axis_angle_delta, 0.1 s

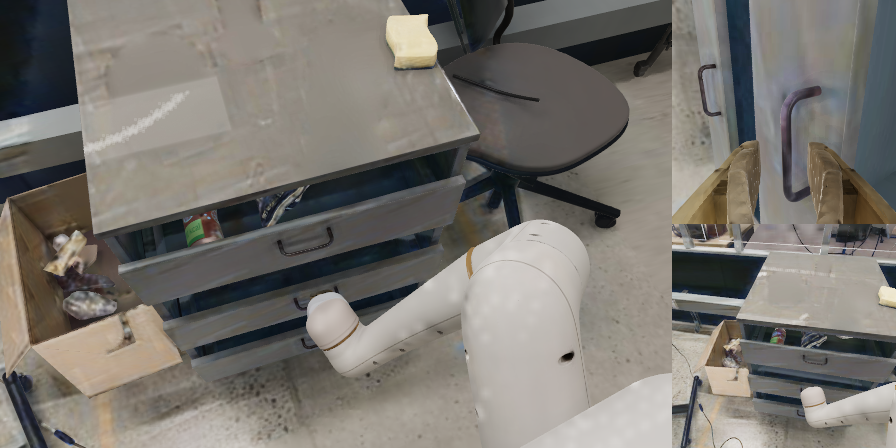R 578 -153 -392, 57 -10 -82, 80 -16 58, 33. Camera 171 29 682, 45 -24 -86, -47 -88 0

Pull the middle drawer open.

gripper: 3.0
